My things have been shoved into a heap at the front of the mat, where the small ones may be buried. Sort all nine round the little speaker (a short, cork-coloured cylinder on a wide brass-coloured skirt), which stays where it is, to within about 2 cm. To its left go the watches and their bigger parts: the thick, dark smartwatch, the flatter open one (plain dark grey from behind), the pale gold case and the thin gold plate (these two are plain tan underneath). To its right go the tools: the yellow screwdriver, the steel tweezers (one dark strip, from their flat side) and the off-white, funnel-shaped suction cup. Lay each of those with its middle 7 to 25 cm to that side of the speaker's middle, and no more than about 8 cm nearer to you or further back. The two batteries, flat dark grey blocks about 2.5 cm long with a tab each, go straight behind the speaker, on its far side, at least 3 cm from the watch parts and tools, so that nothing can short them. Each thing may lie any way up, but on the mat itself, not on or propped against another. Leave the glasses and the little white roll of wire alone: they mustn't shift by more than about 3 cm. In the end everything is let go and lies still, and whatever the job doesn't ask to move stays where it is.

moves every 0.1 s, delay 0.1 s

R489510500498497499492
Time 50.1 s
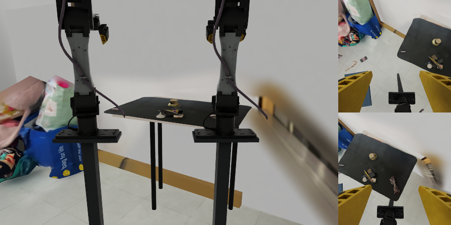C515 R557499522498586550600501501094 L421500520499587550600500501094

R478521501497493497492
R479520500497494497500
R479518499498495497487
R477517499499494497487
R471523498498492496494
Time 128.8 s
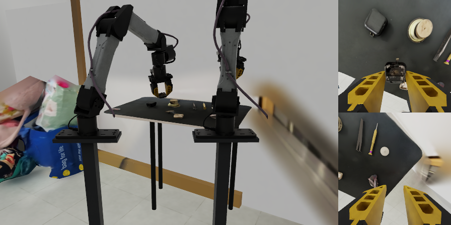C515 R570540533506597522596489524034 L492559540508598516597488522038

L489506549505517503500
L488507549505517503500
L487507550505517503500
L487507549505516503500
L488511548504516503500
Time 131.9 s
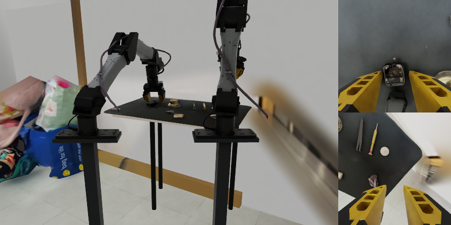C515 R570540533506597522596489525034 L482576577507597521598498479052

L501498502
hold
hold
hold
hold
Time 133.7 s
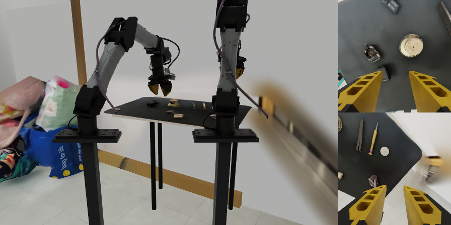C515 R570540533506597522596489525034 L492563558510598520577505436052

L514482459504526506495
L513484459503526506500
L513486459503526506500
L513487458503526506500
L512488457503526506500
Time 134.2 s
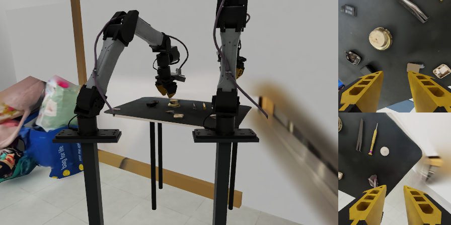C515 R570540533506597522596489525034 L499561543510598516551508414048

L512487457502527505500
L511487458502526505500
L510488457502526504500
L509489456501526504500
L503490468501519503500
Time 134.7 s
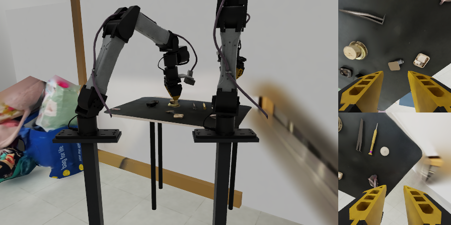C515 R570540533506597522596489525034 L507560527511599512519510402048

L502493472501517503500
L500496473500515504500
L501497472500515504500
L500496476500512503500
L497499481499510503500
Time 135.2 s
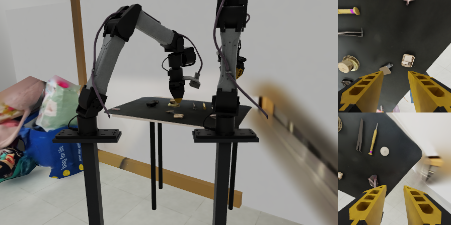C515 R570540533506597522596489525034 L511561519510599510497510401048

L495501485499507503500
L494502485498506503500
L494505484498506504500
L495507484497506504500
L495509484497505504500
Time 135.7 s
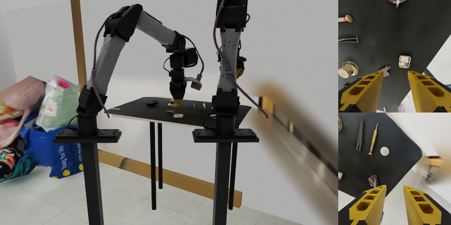C515 R570540533506597522596489525034 L512562517510599509489510401048

L494511484497505505500
L493511484496504505500
L492510486496503505500
L492509487497502504500
L492508488497501504500
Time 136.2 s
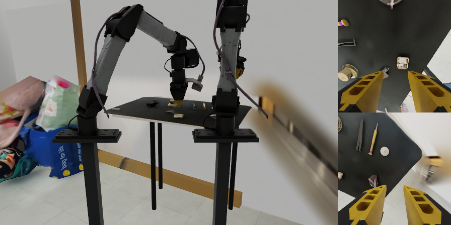C515 R570540533506597522596489525034 L513562515509599508485510402048

L492508488497501504500
L492507488497501504500
L494505491498501503500
L497502495
L498500498
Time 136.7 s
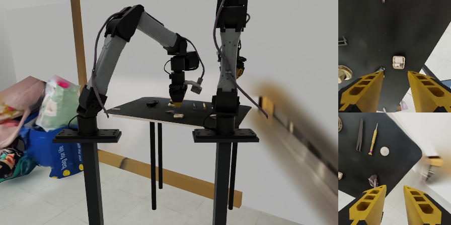C515 R570540533506597522596489525034 L512564513506600506484507402048

hold
hold
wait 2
L500505498499500501500
L500511496498500503500
L499518495497500504500
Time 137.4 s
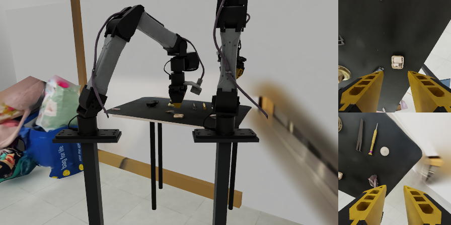C515 R570540533506597522596489525034 L511565512505600505483506402048

L499523496496499505500
L498520498497499504500
L499518499497499503500
L500515500498499503500
L500516500498499503500
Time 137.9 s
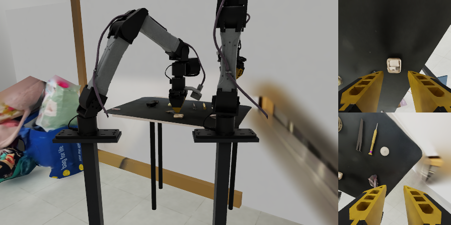C515 R570540533506597522596489525034 L510570511501600501482502402048

L501515500
L502510501
L501510502
L501513503499499501500
L500514503
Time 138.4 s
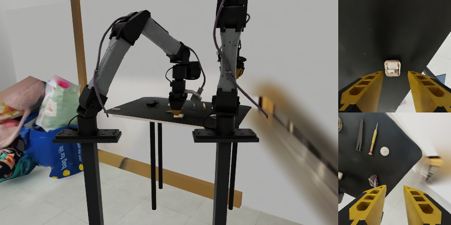C515 R570540533506597522596489525034 L510573510499600500482500402048

L500512503
L501508503
L502506504
L501506504
L501506504
L501506504
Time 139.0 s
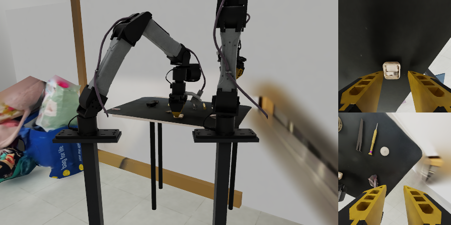C515 R570540533506597522596489525034 L510575510498600499482499402048

L501505502
L501503501
hold
hold
hold
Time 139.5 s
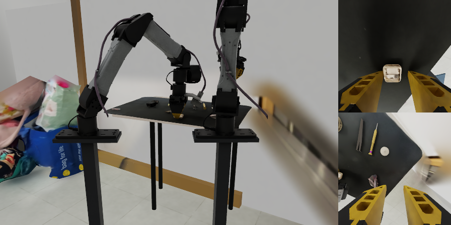C515 R570540533506597522596489525034 L510576510497600499482498402048

L501500501500499500495
L501500501500499500495
L501500501500499500492
L501499501500500500492
L502495501501500499492
L502491501501500498492
